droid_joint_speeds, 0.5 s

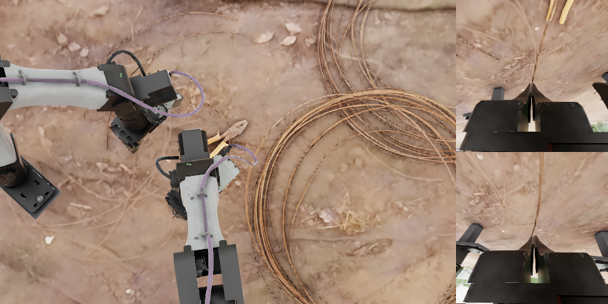R joints 49 110 71 -49 -8 52, 176 -28 347, -8 13 -99, -6 -99 -12, 1. L joints -30 99 59 -46 7 -27, 219 144 351, 0 -13 -99, -5 -99 13, 0. Camera 68 -258 1570, 22 19 -96, 65 -76 0

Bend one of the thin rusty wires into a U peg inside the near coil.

[0.00, 0.00, 0.00, -0.01, 0.00, 0.00, 1.00, 0.00, 0.00, 0.01, 0.00, -0.02, 0.00, 1.00]
